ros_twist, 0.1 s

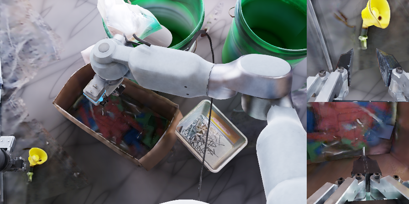R 502 20 162, 12 10 -99, 74 65 16, 1. L 337 350 103, 0 0 -100, -21 -98 0, 33. Camera 103 -26 1188, 31 -7 -95, -24 -97 0

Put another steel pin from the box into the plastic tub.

right_twist: {linear: {x: -0.093, y: -0.163, z: 0.162}, angular: {x: -0.03, y: 0.02, z: -0.03}}
right_gripper: {position: 0.000}
left_twist: {linear: {x: 0.000, y: 0.000, z: 0.000}, angular: {x: 0.00, y: 0.00, z: 0.00}}
left_gripper: {position: 0.032}
